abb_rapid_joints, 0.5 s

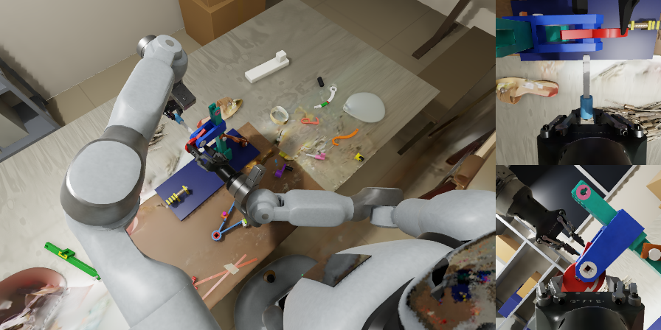R joints -50 73 -27 98 61 28 35, 578 36 243, 98 20 -2, 11 -65 -75, 70. L joints 147 84 -90 -46 0 -36 61, 703 40 252, 25 2 -97, -18 98 -2, 20. Camera 138 129 960, 36 -24 -90, -55 -83 0
T_ROB_R: MoveAbsJ [-50.3,73.1,-27.4,98.2,61.2,27.7,35.4], vmax, fine, tool0;
T_ROB_R: g_MoveTo 69.6;
T_ROB_L: MoveAbsJ [147.5,84.4,-89.7,-45.8,0.4,-35.6,61.4], vmax, fine, tool0;
T_ROB_L: g_MoveTo 19.8;

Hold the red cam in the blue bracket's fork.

T_ROB_R: MoveAbsJ [-50.5,71.7,-26.8,98.9,61.7,27.4,35.0], vmax, fine, tool0;
T_ROB_R: g_MoveTo 28.4;
T_ROB_L: g_MoveTo 0.0;
